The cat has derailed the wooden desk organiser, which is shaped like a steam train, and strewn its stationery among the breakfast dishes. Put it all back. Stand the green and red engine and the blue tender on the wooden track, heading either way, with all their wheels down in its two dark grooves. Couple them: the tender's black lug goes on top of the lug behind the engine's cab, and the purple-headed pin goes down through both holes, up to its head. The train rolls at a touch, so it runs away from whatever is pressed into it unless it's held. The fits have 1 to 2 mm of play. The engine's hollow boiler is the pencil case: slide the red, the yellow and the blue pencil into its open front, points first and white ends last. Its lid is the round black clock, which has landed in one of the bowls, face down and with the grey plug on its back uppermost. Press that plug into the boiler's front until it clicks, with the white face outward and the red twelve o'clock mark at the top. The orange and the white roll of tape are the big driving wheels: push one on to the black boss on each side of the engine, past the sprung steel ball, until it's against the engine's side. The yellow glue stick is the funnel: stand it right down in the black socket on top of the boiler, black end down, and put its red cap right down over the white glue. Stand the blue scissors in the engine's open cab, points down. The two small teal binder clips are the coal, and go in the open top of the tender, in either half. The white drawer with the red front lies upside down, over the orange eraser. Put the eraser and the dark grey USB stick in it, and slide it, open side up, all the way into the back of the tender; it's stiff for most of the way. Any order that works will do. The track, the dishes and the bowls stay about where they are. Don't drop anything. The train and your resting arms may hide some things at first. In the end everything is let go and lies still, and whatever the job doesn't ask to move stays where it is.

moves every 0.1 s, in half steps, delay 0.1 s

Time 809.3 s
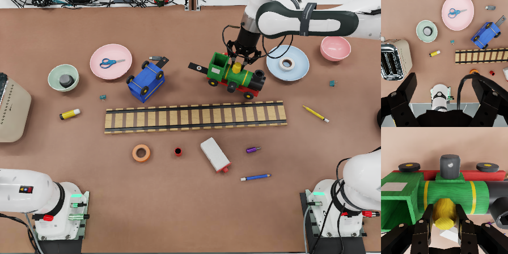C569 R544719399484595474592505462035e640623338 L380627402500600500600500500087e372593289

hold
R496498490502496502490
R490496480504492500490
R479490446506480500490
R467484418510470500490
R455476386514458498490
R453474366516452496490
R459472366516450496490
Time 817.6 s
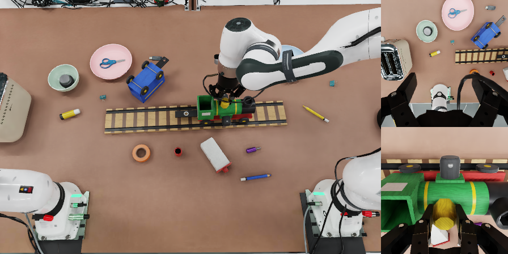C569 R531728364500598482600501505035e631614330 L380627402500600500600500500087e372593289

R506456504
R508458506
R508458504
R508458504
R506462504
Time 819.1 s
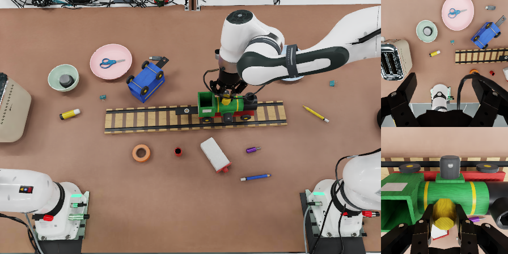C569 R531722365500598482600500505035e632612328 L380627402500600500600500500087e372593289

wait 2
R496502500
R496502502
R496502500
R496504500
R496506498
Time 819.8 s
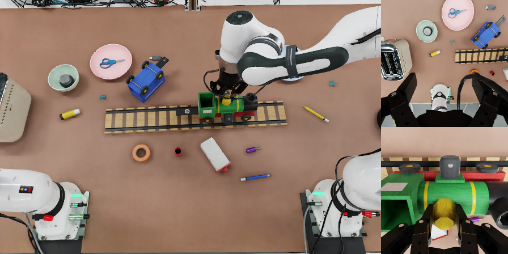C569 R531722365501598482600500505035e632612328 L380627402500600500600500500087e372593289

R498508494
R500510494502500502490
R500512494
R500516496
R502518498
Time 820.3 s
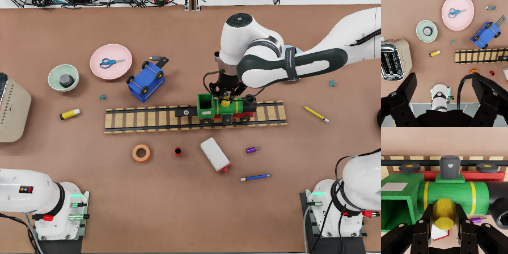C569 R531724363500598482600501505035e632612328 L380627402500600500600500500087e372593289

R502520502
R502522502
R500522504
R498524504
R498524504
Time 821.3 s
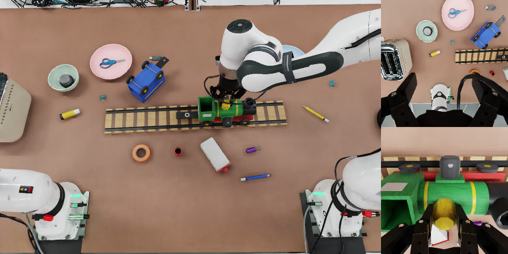C569 R532729363500598481600501504035e631613329 L380627402500600500600500500087e372593289

R496510504
R496510504
R496508502
R494508500
R494506500
R496504498
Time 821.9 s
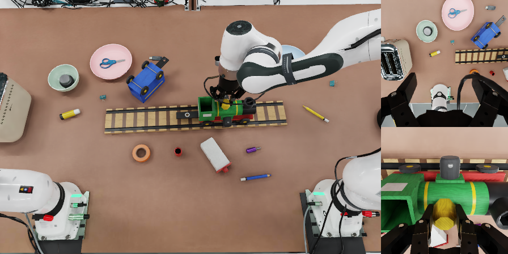C569 R531730364500599483600501505035e631613329 L380627402500600500600500500087e372593289

R498504498
hold
R502502498
R502502498
R502502498
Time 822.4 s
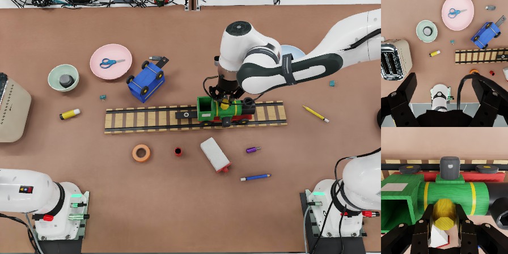C569 R531730364499599484600501505035e631613330 L380627402500600500600500500087e372593289

R502502496
R504502498
R504502498
R504502498
R504502498
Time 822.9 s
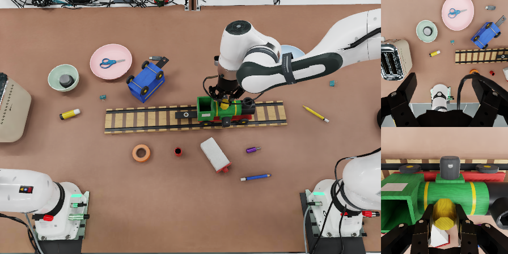C569 R531730364499599483600501505035e631614330 L380627402500600500600500500087e372593289

R504502498
R504502498
R504502498500500500514
R504502498500500500512
R504502498500500500512
R502502498500500500508
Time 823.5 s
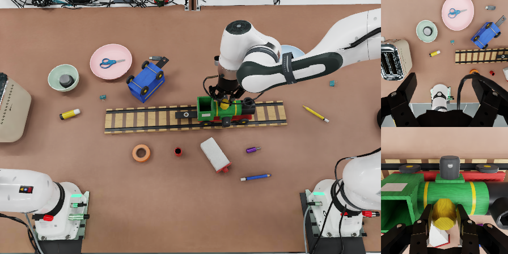C569 R531730364499598482600501504043e631614331 L380627402500600500600500500087e372593289

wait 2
R498496502
R498496502
R498496502
R500496502
R500496502
R500490504 L508512500500502500500
R502486506 L516524500500504500500
R502474508 L540562498498512502500
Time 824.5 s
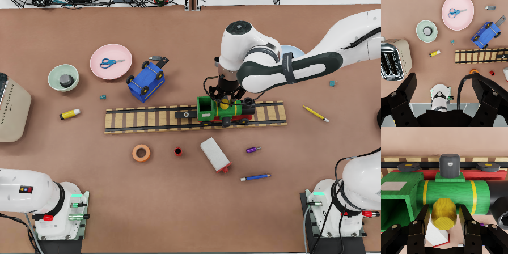C569 R531730363499598481600502505047e632615331 L381627402500600500600500500087e372593289

R504466510 L562594499496518502500
R506458512 L584628495496526504500
R508452512 L594648491496530506500
R514452510 L596658487496532506500
R516452508 L592658483496532506500
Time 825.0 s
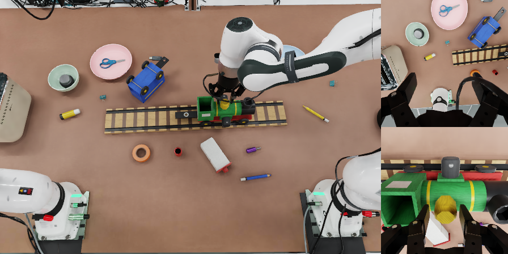C569 R530726365499599485600502505047e632613329 L394646403500600497599500489087e374593289

R532456510 L588656485496532506500
R546460512494500500500 L586656489494534508500
R558464515494500500500 L586656495494534508500
R566470515494500500500 L588658501494534508500
R582470515 L590660505494534506500
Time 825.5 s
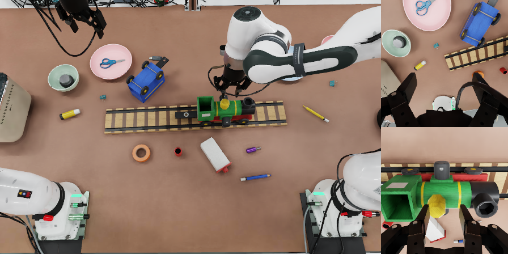C569 R536719368499599485600502504047e636610326 L414675400497600492596501470087e377594292

R594470515e531460438 L590660505494534506500
R618462523498498498500e537450418 L590658507494534506500
R640456531502498498500 L592658507494534506500
R656452536506498496500 L592656507494534506500
R664452538508500496500 L594654509494534504500
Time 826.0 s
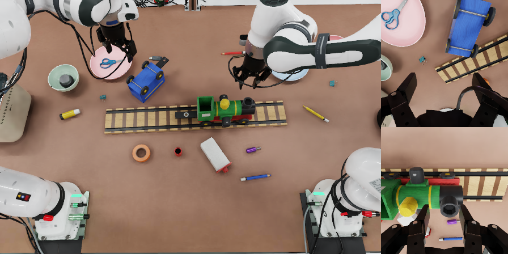C569 R554713375498599485600502504047e645605317 L432705399493599489588501453087e384600306

R662454538508500498500 L584634511494530504500
R658454540510500500500 L576616515494528502500
R638458537510498500500 L556582519496522502500
R616458533508496502500 L540556520498516502500
R576464521504496506500 L522526520502510502500
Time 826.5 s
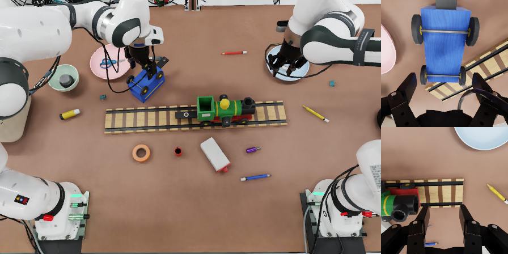C569 R584706383503600493600497503047e657601302 L446729398490598485580499440087e391609319

R548468512502496508500 L510508518502508502500
R522476504500496508500 L504498516504506502500
R506482498500496508500 L502496514502506502500
R500484498498494506500 L500498510502506502500
R498486498498496506500 L500500508502506502500
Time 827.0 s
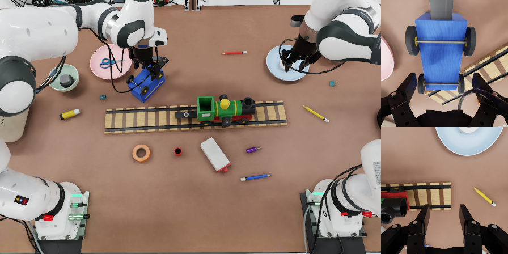C569 R593703386502600495600498502047e664602299 L448732399489598485579499439087e393611321

R500486500498496506500 L500500506
R500486500500496506500 L502502504
R500486500500496504500
R502486502
R502490502
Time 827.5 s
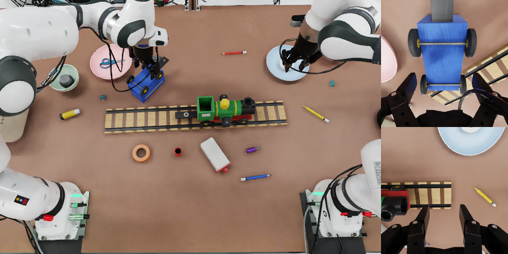C569 R592703385501600495600499504047e665602299 L448731400488598486577500437087e393611322

R502494502
R500496504
R500498504
L498498498
L498498498
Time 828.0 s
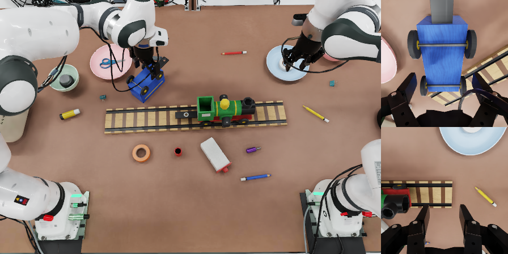C569 R593702385499600495600501505047e667603299 L448732400488598486577500437087e393612322

L498498498
L498498498
hold
L496508498
L494516496
L492530496
L492542494500498500500
L490550494
L492554496
L490554498
L490552498504496498500
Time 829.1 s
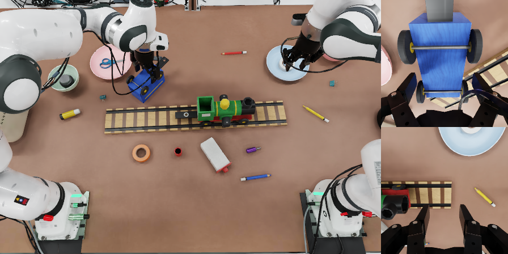C569 R593701386501600496600500505047e666603299 L448738399487598484577500436087e394614324

L490548498506496498500
L490544498506496498500
L490536498506496498500
L492528498504496500500
L492522498504496500500
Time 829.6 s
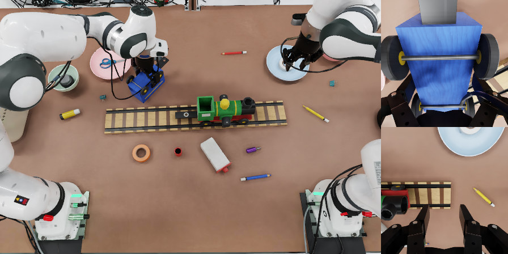C569 R593702386501600496600499505047e666602299 L447745398488598485577500436087e394616326

L494518500504494500500
L496514502506494498500
L496512502506494498500
R496500498 L496510502506494500500
L494508500504494500500
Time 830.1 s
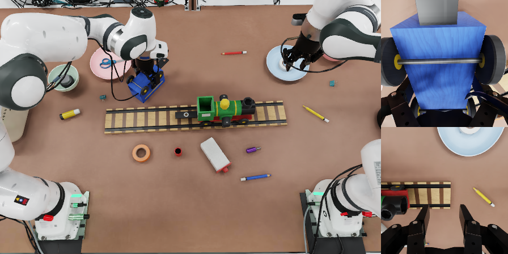C569 R593702386501600496600499505047e666603299 L447747398488598485576499435087e394616327

L494508500504494500500
L494508500504496500500
L496504498
hold
L500496498
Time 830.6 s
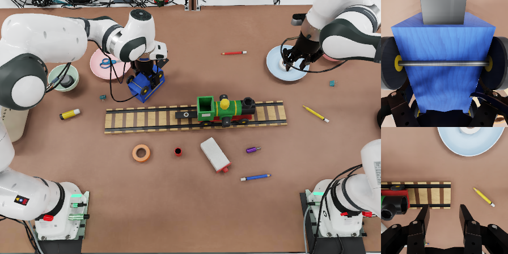C569 R593702386501600496600499505047e666603299 L446748398488598486578500437087e394616327

L500494500
L500494500
L498494500
L498494500
L498494500
L498494500
L498494500
L498496498
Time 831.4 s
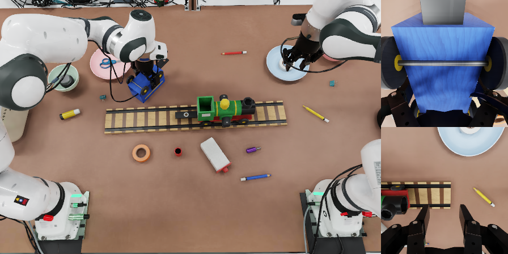C569 R593702386501600495600499505047e666603299 L446748398488598487578501437087e394616326

hold
L498500496
L498502496
L498502496498500500460
L498500498500500500460
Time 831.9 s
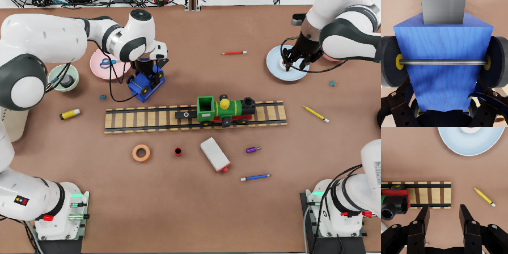C569 R593702386501600495600499505047e666603299 L446748398488598487578501437087e394616326

L500500498500500500460
L500500498500500500460
L500500500500500500460
L500500500500500500460
hold
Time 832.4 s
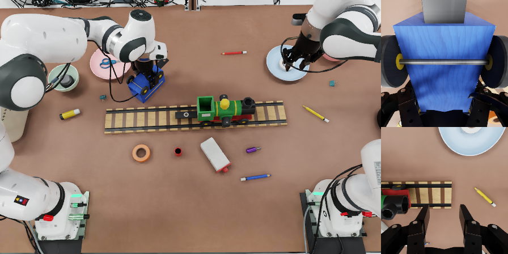C569 R592702386500600495600500505047e666603299 L446748398488598487578501437073e394616326

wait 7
R488502500500498504540 L500484500
R474504500500496508540 L500468500
R436506499504488520539 L504440498496502494490
R404508499506482530527 L510412496494506488490
R372510497508474540515 L528394492484514466490
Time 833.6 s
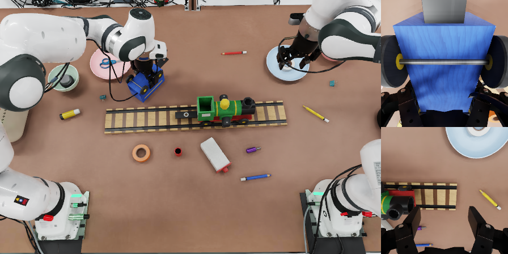C569 R589702386497600496600503506072e666603300 L446747398488598487578501437073e394615326

R352510495510470544500 L544386486475522444490
R340512492512468548500 L552394485469530426490
R336510492514468550500 L556404487467534414490
R336510492516468550500 L562420489471536406490
R338510492518470550500 L572430491473534400490
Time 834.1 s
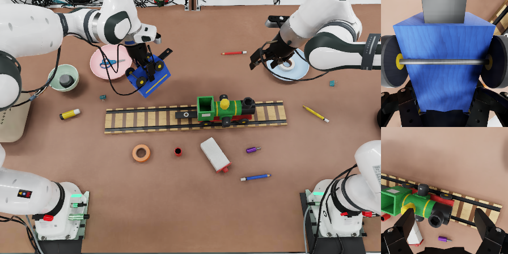C569 R559704387468595503592531525087e667608310 L452728395518594471562466429073e385610322

R338510494522470548500 L582438495479532396490
R338510496526470546500 L590446499481530392490
R338508496528470546500 L594454505483526386490
R336508496530470546500 L596456513485522382490
R338506500532472546500 L596458519487514378490
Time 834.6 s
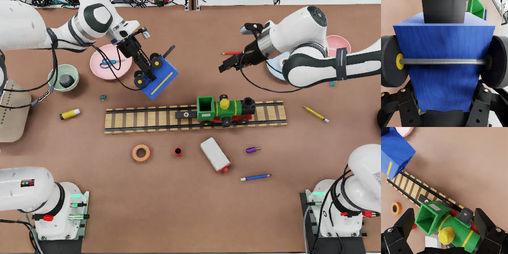C569 R527706387439579508573552545087e661617326 L462720388558566452515434427073e374614329

R338502506534474544500e417574595 L592456525489508376490
R354500509532478538500e413570583 L584458531491502386490
R370498511528482534500 L574458537493498396490
R404496511522486524500 L558456545495494416490
R432492513518490518500 L544454548495490434490
